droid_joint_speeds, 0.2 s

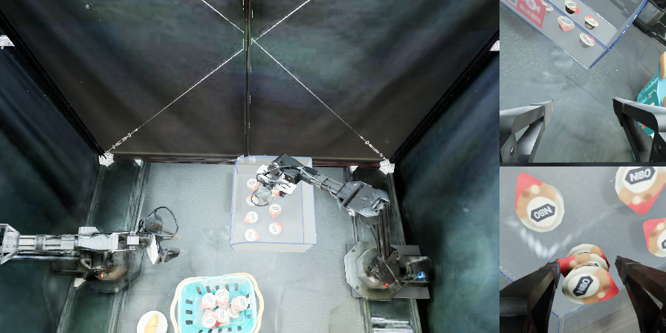R joints -42 26 -2 6 66 -98, 288 -112 44, -6 5 -100, 57 82 1, 56. L joints 11 -47 78 6 2 -36, 49 215 115, 15 -83 -53, -79 -43 44, 62. Camera -221 -13 1238, 46 0 -89, 3 -100 1

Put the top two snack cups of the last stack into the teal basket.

[0.00, 0.00, 0.01, 0.00, 0.00, 0.00, 0.30, 0.00, 0.00, 0.00, 0.00, 0.00, 0.00, 0.00]
